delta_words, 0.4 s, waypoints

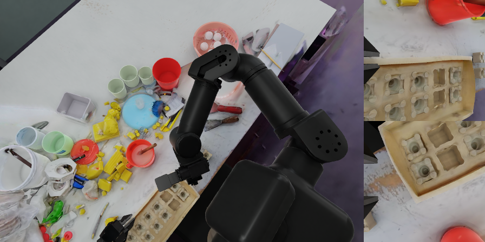R 31 937 62, -1 100 -2, -40 1 92, 46. L -206 985 -113, 43 77 47, 74 0 -67, 10. Camera 1071, 0 96 29, 100 0 0

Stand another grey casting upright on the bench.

R left 20 down 5 near 72 ccw 22 tipleft 1 close 1 L tipaway 0 close 10
